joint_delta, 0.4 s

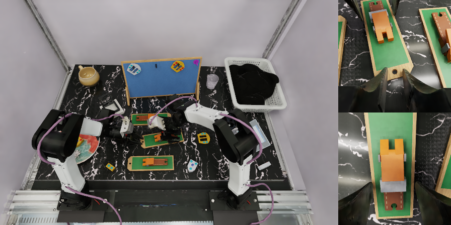R joints 35 113 73 -36 -28 -62, 293 -37 25, -8 51 -85, 98 19 2, 66. L joints -11 109 41 2 72 64, 267 95 25, -7 -96 -28, -100 7 0, 22. Camera -124 -21 889, 54 -2 -84, 0 -100 2

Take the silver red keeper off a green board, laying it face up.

R501502501497503501461 L495510497485451498499
